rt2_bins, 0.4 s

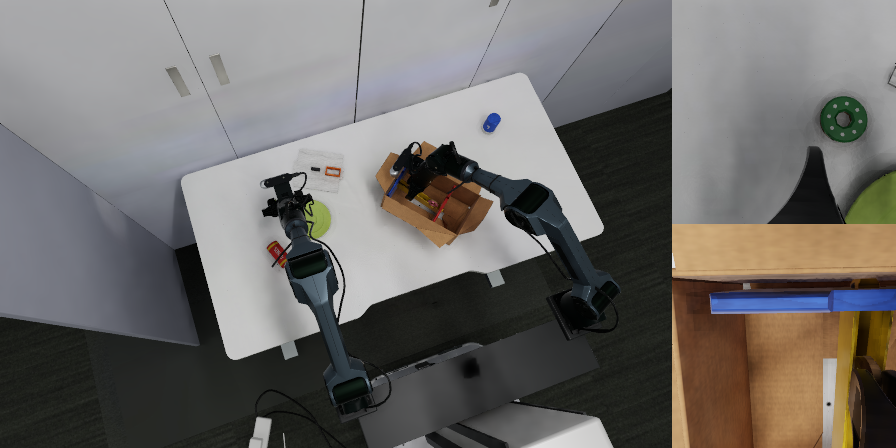R 463 -60 88, 10 16 -98, 65 -76 -6, 9. L 548 309 68, 51 1 -86, 1 -100 -1, 53. Camera 48 321 1455, 26 -9 -96, -32 -95 0

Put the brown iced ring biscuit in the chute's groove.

0 128 129 127 122 124 126 242 128 128 128 128 128 128 116
